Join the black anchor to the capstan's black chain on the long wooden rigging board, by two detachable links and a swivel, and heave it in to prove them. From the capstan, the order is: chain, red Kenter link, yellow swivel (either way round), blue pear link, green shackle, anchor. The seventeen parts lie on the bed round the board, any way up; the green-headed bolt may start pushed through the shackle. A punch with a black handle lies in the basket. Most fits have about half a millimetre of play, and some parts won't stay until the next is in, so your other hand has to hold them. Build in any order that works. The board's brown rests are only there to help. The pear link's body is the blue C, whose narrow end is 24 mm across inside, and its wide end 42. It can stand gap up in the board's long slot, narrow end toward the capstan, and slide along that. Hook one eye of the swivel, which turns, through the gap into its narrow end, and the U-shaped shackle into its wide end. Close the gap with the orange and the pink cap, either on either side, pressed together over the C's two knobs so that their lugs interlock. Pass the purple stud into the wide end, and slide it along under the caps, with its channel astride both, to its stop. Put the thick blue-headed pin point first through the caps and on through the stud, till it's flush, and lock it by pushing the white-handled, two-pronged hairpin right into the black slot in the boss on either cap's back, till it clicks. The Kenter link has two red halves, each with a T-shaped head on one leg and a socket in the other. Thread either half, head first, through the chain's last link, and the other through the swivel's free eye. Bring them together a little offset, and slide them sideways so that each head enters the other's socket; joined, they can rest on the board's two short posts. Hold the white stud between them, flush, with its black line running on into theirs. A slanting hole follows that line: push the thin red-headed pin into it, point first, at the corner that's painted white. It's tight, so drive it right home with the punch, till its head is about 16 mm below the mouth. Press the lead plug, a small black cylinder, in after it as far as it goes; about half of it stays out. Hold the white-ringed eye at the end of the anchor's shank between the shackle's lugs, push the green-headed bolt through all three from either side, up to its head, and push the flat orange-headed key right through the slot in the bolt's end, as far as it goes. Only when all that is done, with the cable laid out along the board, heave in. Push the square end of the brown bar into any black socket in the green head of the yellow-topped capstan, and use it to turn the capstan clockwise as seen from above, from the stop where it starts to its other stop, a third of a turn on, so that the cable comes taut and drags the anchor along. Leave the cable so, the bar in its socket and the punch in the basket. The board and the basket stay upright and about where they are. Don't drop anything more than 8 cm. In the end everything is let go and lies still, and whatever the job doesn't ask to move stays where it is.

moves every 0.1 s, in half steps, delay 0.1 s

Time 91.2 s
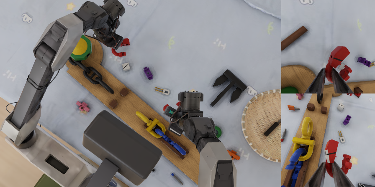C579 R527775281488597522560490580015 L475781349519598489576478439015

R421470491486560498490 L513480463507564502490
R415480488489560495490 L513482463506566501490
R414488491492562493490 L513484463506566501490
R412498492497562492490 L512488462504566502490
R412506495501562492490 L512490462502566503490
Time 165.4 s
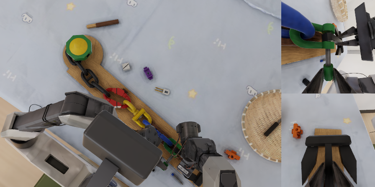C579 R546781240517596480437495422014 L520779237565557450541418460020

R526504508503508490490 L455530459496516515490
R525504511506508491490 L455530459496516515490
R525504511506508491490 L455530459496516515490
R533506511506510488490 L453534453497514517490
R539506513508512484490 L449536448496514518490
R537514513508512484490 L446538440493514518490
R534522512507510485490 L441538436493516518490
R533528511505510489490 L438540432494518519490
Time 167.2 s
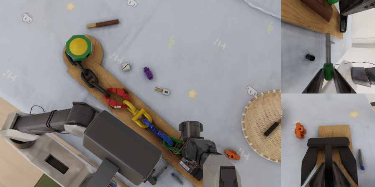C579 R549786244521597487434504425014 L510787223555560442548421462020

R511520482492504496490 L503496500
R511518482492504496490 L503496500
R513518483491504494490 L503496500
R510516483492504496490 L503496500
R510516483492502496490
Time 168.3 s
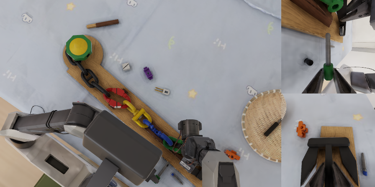C579 R550788244525595483443500418014 L515786225561561449552421467020

R512514499488482494490 L523486511500488497490
R511512502488482494490 L524486512500488497490
R508514501488482494490 L525486511500486497490
R507514500492488496490 L518486507499492498490
R506516495495496496490 L515488504499494498490
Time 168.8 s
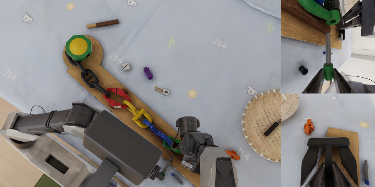C579 R551788245530594482454497411014 L518784227565561455554421471020

R505514494 L518488507500492497490
R504514495 L519488509500492497490
R504514495 L518490507500492500490
R505514494 L518492507500490500490
R505514494 L516492505502492499490
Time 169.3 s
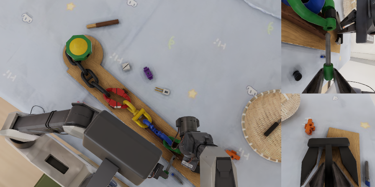C579 R551788245530594482454497411014 L522783229568561461556421475020

R505514494 L510496503
R504514495 L506498501
R504512495
R505514494
R504514495
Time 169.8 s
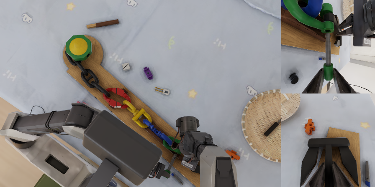C579 R551788245530594482454497411014 L523782230569561462556421475020

R504512495
R504512495
R504514495
R500514493493500500490
R495514494490498500490
R497514492492498499490
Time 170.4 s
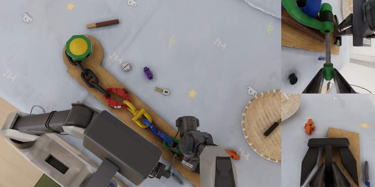C579 R551788245530593480454496411014 L523782230569561462556421475020

R498514494494498499490
R498514494
R498514494
R497514492
R498514494
R498514494
R498514494
R495516494492498503490
R492518493490498503490
R494518495491498504490
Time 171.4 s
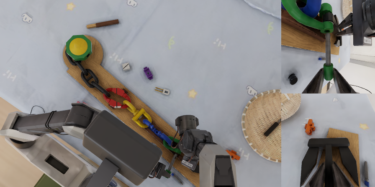C579 R551788245530593478455494411014 L523782230569561462556421475020

R494520495492498503490
R492520493
R494518495
R494518495
R494518495
R492518493
R492518493
R494518495 L502498506
R494518495 L505498511
R492518493 L508498514
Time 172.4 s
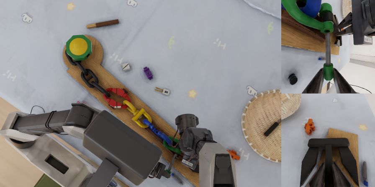C579 R551788245530593477455492411014 L523782230569562462557421475020

R494518495 L507496512
R494518495 L507496512
R494518495 L507494512499500498490
R494518495 L507496512
R492518493 L507496512
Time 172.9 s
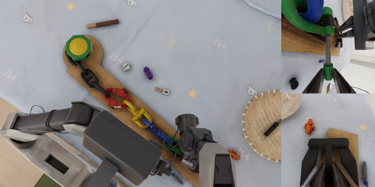C579 R551788245530593477455492411014 L524783232569562462557421476020

R494518495 L508496514497500500490
R494518495 L507494512
R494518495 L508494514
R492518493 L508496514
R492518493 L508496514
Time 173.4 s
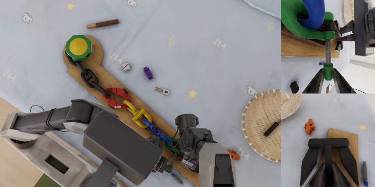C579 R551788245530593477455492411014 L525783234568561459557421476020

R492518493 L510496517
R494518495 L512496523499498498490
R494518495 L513496525
R494518495 L500500500500500500490
R494518495
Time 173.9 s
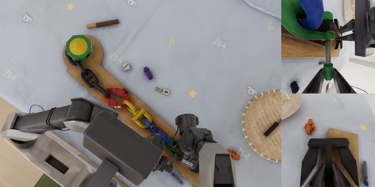C579 R551788246530593477455493411014 L525782234566561457557421476020

R492518493
R492518493
R492518493
R491518494 L502500503
R489516495 L502500506
R489518495 L502500506
R486520495 L503500508
R489522495 L503500508
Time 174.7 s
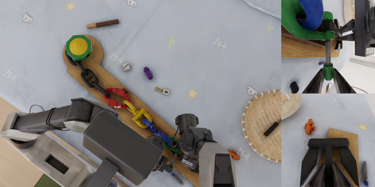C579 R551788245530593477455492411014 L525782234567561457557421476020

R489522495 L503500508
R491520494 L504500509
R492520493 L504500509
R492518493 L505498511
R494516495 L507496512
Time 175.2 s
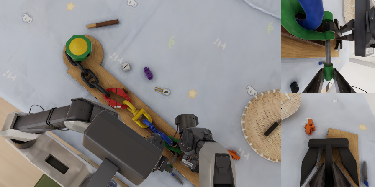C579 R551788245530593477455493411014 L525782234566561456557421476020

R492514496 L507498512
R490514497 L508498514
R488516497 L508498514
R486516495 L509498516
R486518495 L509498516
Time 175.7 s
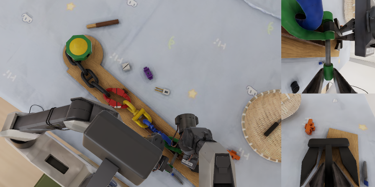C579 R551788246530593477455493411014 L525782234566561456557421476020

R486520495 L509498516
R489522495 L510498517
R492522493 L510498517
R492522493 L510498520
R495520494 L510498520
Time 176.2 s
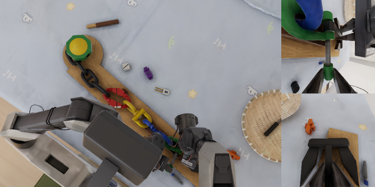C579 R551788246530593477455493411014 L525782234565561455557421476020

R494518495 L511498522
R494516495 L511498522
R491518494 L512498523
R491518494 L512498523
R491518494 L512498523500494497490
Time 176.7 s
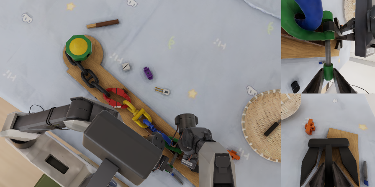C579 R551788246530593477455493411014 L525782234565561455557421476020

R492518496 L512500523500494497490
R491518494 L512500523503494498490
R491518494 L512500523503494498490
R491518494 L512500523503494498490
R491518494 L512500523503494498490
R491518494 L512500523503494498490
R491518494 L512500523503492498490
R491518494 L509500519503494498490
R492518496 L504502512502496499490
R491518494 L504502509
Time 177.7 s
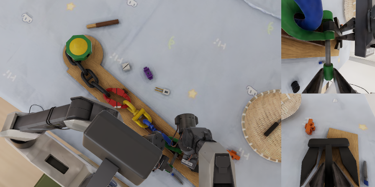C579 R551788246530593477455493411014 L525782234565560454556421476020

R491518494 L502504506503498500490
R491518494 L500506503501500502490
R491518494 L497504500
R491518494 L496504495501502502490
R491518494 L496504495
R492518496 L498504497
R491518494 L498502497
R491518494 L498502497
R492518496 L498502497
R491518494 L498502497
R491518494
R491518494
R491518494 L498498494497502500490
R492518496 L499496491
R491518494 L497498492
R491518494 L497498492
R491518494 L497498492
R491518494 L496498495
R492518496 L496498495
R492518496 L496500495
R491518494 L498500497
R491518494
R489518495 L502498503
R489516495 L506498505
R488518497 L506498505
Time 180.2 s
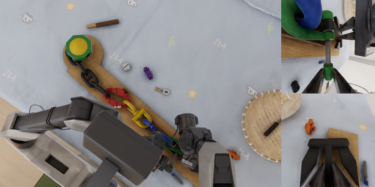C579 R551788246530593477455493411014 L525782234564561453556421476020

R486522495 L505498504
R489522495 L505498506
R491524494 L505500506
R492522493 L506500508
R495520494 L506500508
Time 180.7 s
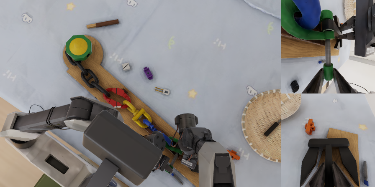C579 R551788246530592477455493411014 L525782234564560452557421476020

R495518494 L504500509
R495514494 L504500509
R494514495 L505500511
R491514494 L505500511
R489514495 L507500512
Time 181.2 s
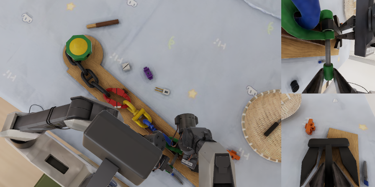C579 R551788246530592477455493411014 L525782234563560451557421476020

R488516497 L507500512
R486518495 L508500514
R488522494 L508502514
R490522493 L508502514
R492524493 L509500516
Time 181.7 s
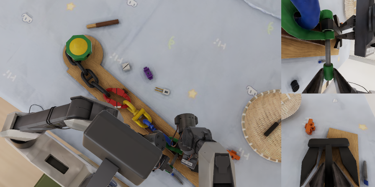C579 R551788246530592477455493411014 L525782234563560451557421476020

R494522495 L510500517
R495520494 L510500517
R495518494 L510502517502494496490
R494516495 L511502519502494496490
R492518493 L511500519503494498490
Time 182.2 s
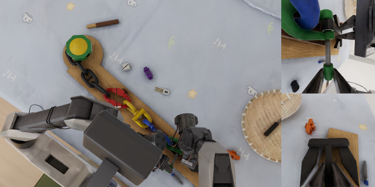C579 R551788246530592477455493411014 L525782234563560450556421476020

R491518494 L510500520
R491518494 L510502520
R492518496 L510500520
R491518494 L510500520
R491518494 L510502520
R492518496 L509500519
R492518496 L509500519
R491518494 L509500519
R492518493 L509500519
R491518494 L508500514502496499490
R491518494 L505500511502498499490
R491518494 L504500505502500499490
R491518494 L503500500499500498490
R492518496
R492518496 L504498502
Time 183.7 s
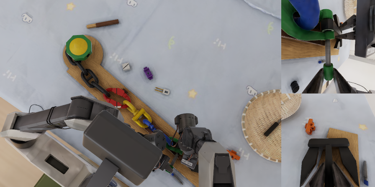C579 R551788246530592477455493411014 L525782234563560450556421476020

R491518494 L504498502
R491518494 L504498502
R491518494 L504498502
R491518494 L504498502
R491518494 L502498503
R492518496
R492518496
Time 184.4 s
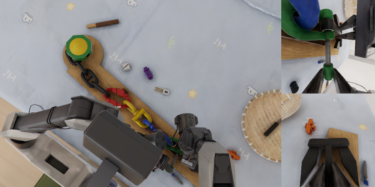C579 R551788246530592477455493411014 L525782234563559450556421476020

R491518494 L500500500
R492518493 L496500495500502500490
R491518494 L495500494
R491518494 L493500490500504503490
R491518494 L493500490
R491518494 L493500490
R491518494 L493500490
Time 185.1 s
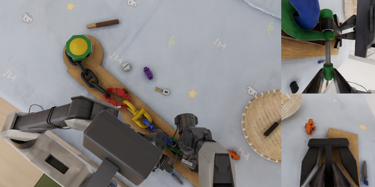C579 R551788246530592477455493411014 L525782234563559450556421476020

R491518494 L493500490
R492518496 L493500490
R491518494 L494500492
R491518494 L494500492
R492518496 L496500491
R491518494 L495500494
R491518494 L498500497
R492518496
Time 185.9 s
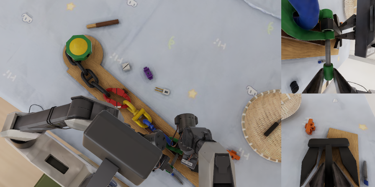C579 R551788246530592477455493411014 L525782234563560450556421475020

R491518494
R491518494
R491518494
R489516495 L498502501
R488518497 L500502503
R488522497
R490522493 L501502502
R492524493
R495522494 L501500502
R497520492
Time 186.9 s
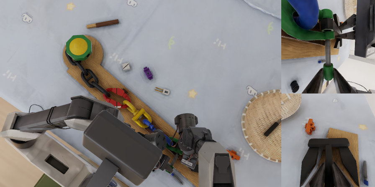C579 R551788246530592477455493411014 L525782234562560449556421475020

R497518492 L502500503
R497514492 L502500503
R494514495 L504500505
R491512494 L504500505
R489514495 L505500506
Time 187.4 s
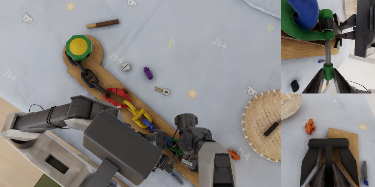C579 R551788246530593477455493411014 L525782234562560449556421475020

R486516495 L505502506
R486518495 L506500508
R488522494 L506500508
R492524493 L507500510
R494524492 L509500509
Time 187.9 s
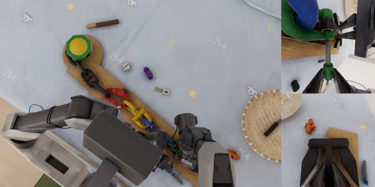C579 R551788246530593477455493411014 L525782234561560448556421475020

R497522492 L507500510
R499520491 L507502510
R497518492 L508502511
R495516494 L508502511
R494518495 L509502513
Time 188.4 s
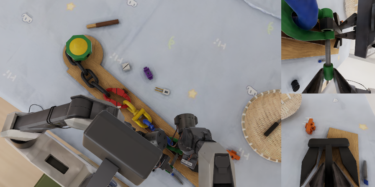C579 R551788246530593477455493411014 L525782234561560448556421475020

R492518493 L509502513
R494518492 L509502513
R494518492 L509502513
R492518493 L509502513
R492518493 L509502513
R492518493 L508500514
R494518492 L507500512
R494518492 L507500512
R492518493 L508500514
R492518493 L507500512
R492518493 L506500508500498497490
R492518493 L502498503
R494518492 L502498499499500498490
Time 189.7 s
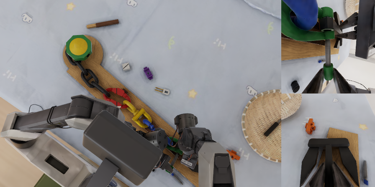C579 R551788246530593477455493411014 L525782234561559447556421475020

R494518492 L498498494499502498490
R494518492 L499498496
R494518492 L499496496
R492518493 L499496496
R492518493 L499496496
R494518492 L499496496
R494518492 L499496496
R494518492 L499498496
R494518492 L499498496
R492518493 L499498496
R492518493
R494518492
R494518492
R494518492
R492518493
R492518493 L498500501
R491516494 L500500503
R488520494
R488522494 L502500503
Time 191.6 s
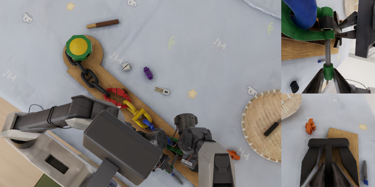C579 R551788246530593477455493411014 L525782233561559447555420475020

R490524493 L501502504
R494526492 L502500506
R497522492 L502500506
R499520491 L503502508
R499518491 L503502508
R499514491 L504502509
R495512494 L504502509
R494512495 L504502509
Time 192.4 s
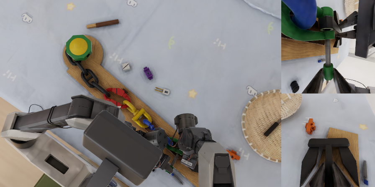C579 R551788246530593477455493411014 L525782233560558446555420475020

R491514494 L505502511
R488516494 L505502511
R488518494 L507502512
R489522495 L507502512
R492524493 L508502514
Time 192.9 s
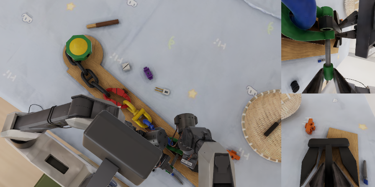C579 R551788246530593477455493411014 L525782233560558445555420475020

R494526492 L508502514
R497522492 L509502516
R499520491 L509502516
R497518492 L509502516
R495516494 L510502517
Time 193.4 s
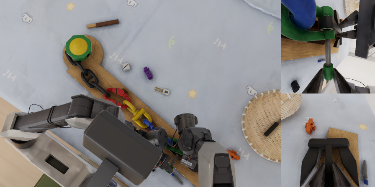C579 R551788246530593477455493411014 L525782233559558445555420475020

R495518494 L511502519
R494518495 L511502519
R494518495 L510502517
R494518492 L510500517
R494518492 L509500519
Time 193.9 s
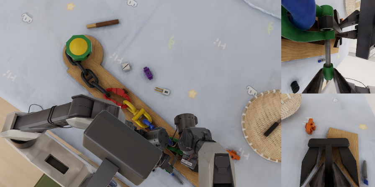C579 R551788246530593477455493411014 L525782233559559444555420475020

R494518492 L509500519
R492518493 L509500519
R492518493 L509500519
R494518495 L509500519
R494518495 L509500519
R494518492 L508500514502496499490
R494518492 L504502509500498500490
R494518492 L502500506
R492518493 L500502503501500502490
R494518495
R494518495
R494518492
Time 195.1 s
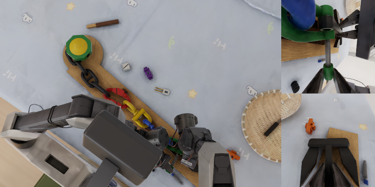C579 R551788246530593477455493411014 L525782233558559444555421475020

R494518492
R494518492
R492518493
R494518495
R494518495
R494518492
R494518492 L500500500498500501490
R494518492 L499498496
R492518493 L498496494497502500490
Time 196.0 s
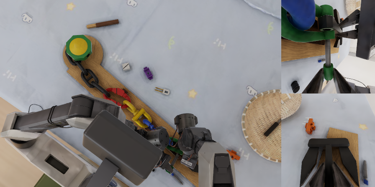C579 R551788246530593477455493411014 L525782233558559444555421475020

R494518495 L497494490
R494518495 L499494491
R494518492 L499494491
R494518492 L499496491
R492518493 L499496491
R494518495 L499494491
R494518492 L499496491
R494518492 L499496491
R492518493 L498496494
R492518493 L499498496
R492518493
R494518495 L500498500
R491516494
R491520494 L501500502
R488522494 L502500503
R491524494
R494526492 L501500502
R496524491 L502500503
R499520491
R499518491 L502500503
